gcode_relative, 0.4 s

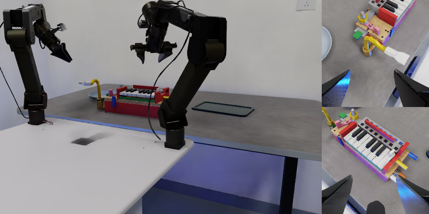R 178 -135 259, 54 44 -72, 64 -77 1, 59. L 195 287 250, 38 -53 -76, -82 -58 -1, 60. Camera -817 -631 371, 88 40 -26, 41 -91 -1

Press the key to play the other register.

T1 G91 G1 X0.2 Y0.1 Z-0.3 A0.0 B0.0 C0.0 S60.4
T2 G91 G1 X0.0 Y0.0 Z0.0 A0.0 B-0.2 C-0.1 S59.7
